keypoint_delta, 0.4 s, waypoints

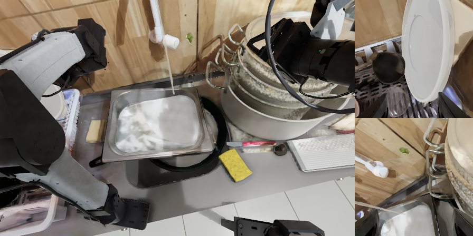R 166 234 299, -36 44 82, 77 64 -1, 69. L -417 314 363, -96 28 4, 8 16 98, 46. Camera 716, -7 86 51, 100 9 0

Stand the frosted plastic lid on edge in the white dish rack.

R500500500497497500503504500 L500498499500499505499499495
